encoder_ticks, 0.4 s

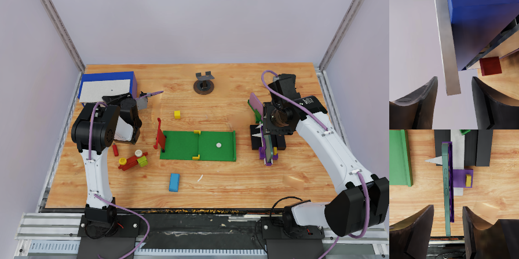R joints 17 74 70 -59 9 17, 270 -238 190, 47 -2 -88, -3 -100 1, 35. L joints -8 124 50 62 -41 82, 479 380 79, 81 56 -17, -14 -9 -99, 40. Camera -196 -4 958, 52 2 -85, 1 -100 -2
2243,2892,2849,1376,2154,2239,35,1959,3460,2614,2752,1576,2982,40

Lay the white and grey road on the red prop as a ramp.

2243,2892,2849,1376,2154,2239,36,1970,3460,2636,2746,1593,2990,40
